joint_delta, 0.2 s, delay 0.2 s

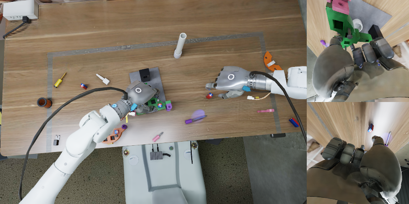R joints -21 -67 -40 -82 -34 60 18, 484 -241 113, 2 3 -100, -68 -73 -4, 37, tips -56 -138 236, -56 -184 236, -27 -142 136, -6 -143 132, 16 -145 128. L joints 38 48 39 -112 35 -5 -29, 473 14 89, -10 -25 -96, 91 -41 1, 32, tips -48 149 226, -49 191 228, -21 153 128, -1 156 123, 20 157 118. Camera 347 29 888, 16 -2 -99, -11 -99 0

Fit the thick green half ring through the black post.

R500500500500500500500499i500500500 L470477516537509484498487t500500500i500500500
